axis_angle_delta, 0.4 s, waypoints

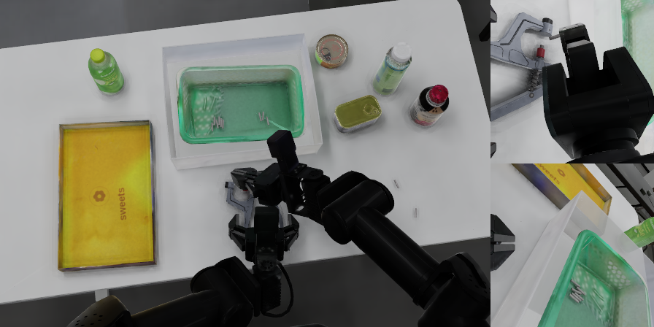R 487 13 52, 37 73 -57, 62 -65 -43, 3. L 407 -34 19, 76 -5 -64, -7 -100 0, 105. Camera 144 24 1368, 27 -2 -96, -7 -100 0

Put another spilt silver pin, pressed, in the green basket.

right position: 0.0 0.1 -1.5; rotation: -0.89 0.13 0.43 0.1; gripper: 0.0
left position: -0.4 -0.1 -0.8; rotation: -0.43 0.17 -0.89 0.3; gripper: 10.6
